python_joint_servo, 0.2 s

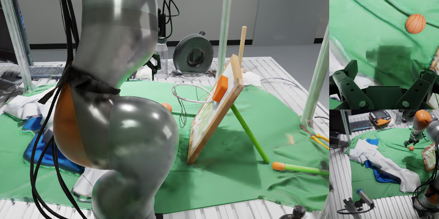R joints -8 26 6 -87 -3 67 -1, 546 -34 196, 1 1 -100, -1 -100 -1, 88. Camera -457 -64 655, 86 -5 -51, -6 -100 0
arm.servo_j([-0.138, 0.449, 0.112, -1.519, -0.044, 1.164, -0.013])
arm.gripper.move(0.088)

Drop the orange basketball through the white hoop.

arm.servo_j([-0.186, 0.549, 0.094, -1.467, -0.046, 1.125, -0.069])
